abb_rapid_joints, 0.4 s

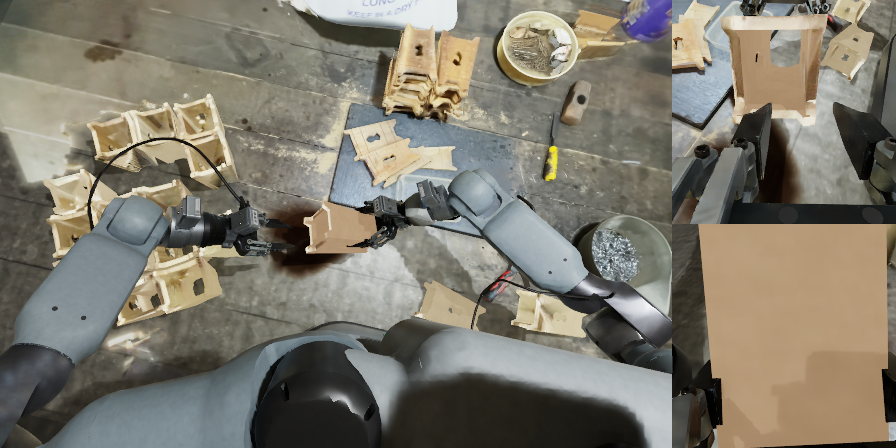R joints -36 75 -31 79 10 -17 -60, 257 211 216, -35 78 -51, 94 29 -20, 71. L joints 134 -25 -65 -97 -42 -16 66, 203 336 297, 21 -80 -56, -91 -37 19, 43. Camera 86 226 1069, 21 2 -98, 21 -98 3
T_ROB_R: MoveAbsJ [-36.0,75.3,-31.3,79.1,10.2,-17.0,-59.9], vmax, fine, tool0;
T_ROB_R: g_MoveTo 70.7;
T_ROB_L: MoveAbsJ [134.1,-25.3,-65.0,-96.7,-41.9,-15.8,65.9], vmax, fine, tool0;
T_ROB_L: g_MoveTo 43.0;

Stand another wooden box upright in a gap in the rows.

T_ROB_R: MoveAbsJ [-34.1,75.6,-33.0,78.1,13.1,-17.0,-59.2], vmax, fine, tool0;
T_ROB_R: g_MoveTo 29.6;
T_ROB_L: MoveAbsJ [133.5,-23.9,-63.2,-97.0,-43.5,-16.6,64.9], vmax, fine, tool0;
T_ROB_L: g_MoveTo 44.3;
